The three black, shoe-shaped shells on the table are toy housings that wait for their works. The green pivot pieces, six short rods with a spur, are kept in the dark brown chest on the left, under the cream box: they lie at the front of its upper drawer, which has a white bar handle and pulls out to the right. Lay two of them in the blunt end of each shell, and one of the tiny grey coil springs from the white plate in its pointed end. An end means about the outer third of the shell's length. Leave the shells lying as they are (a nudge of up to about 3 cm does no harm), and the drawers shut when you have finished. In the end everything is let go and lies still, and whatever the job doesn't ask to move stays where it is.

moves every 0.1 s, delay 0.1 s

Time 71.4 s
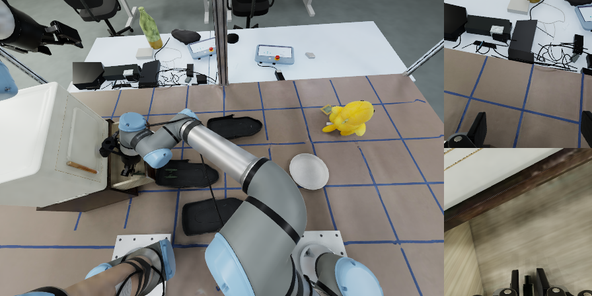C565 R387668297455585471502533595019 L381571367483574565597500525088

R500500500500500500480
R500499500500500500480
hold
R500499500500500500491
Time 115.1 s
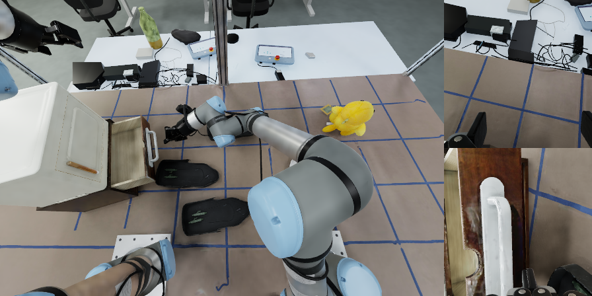C565 R420661332417550476548586514000 L381571367483574565597500525088

R490500497
R495500499
R497500500
hold
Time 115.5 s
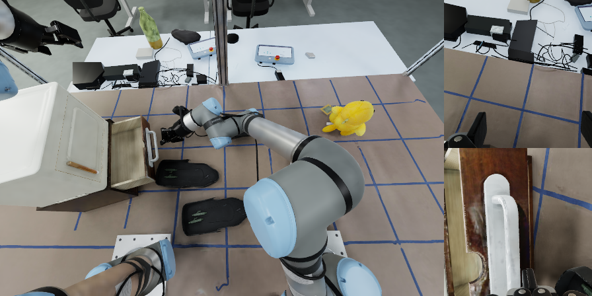C565 R419661331417550476548587514000 L381571367483574565597500525088

hold
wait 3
R495500499
R489500497
R481500494
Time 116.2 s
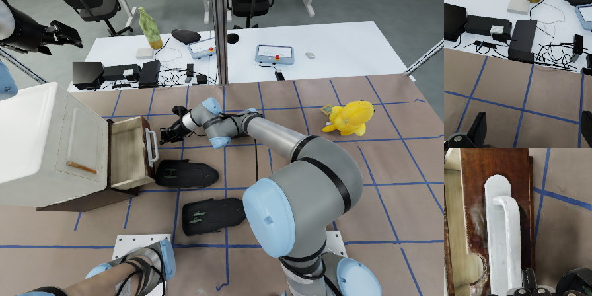C565 R417661331417550476548586514000 L381571367483574565597500525088

R476500493
R466500489
R457500487
R446500483
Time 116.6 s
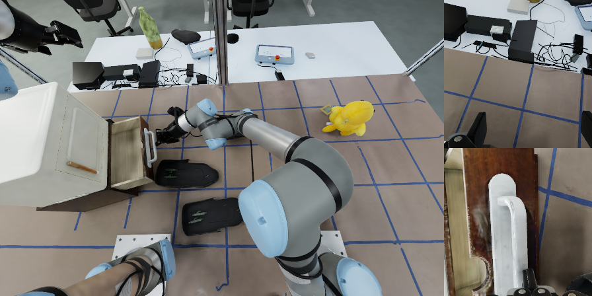C565 R411661329417550476548586514000 L381571367483574565597500525088

R436500480
R433500479
R433500479
R441500481
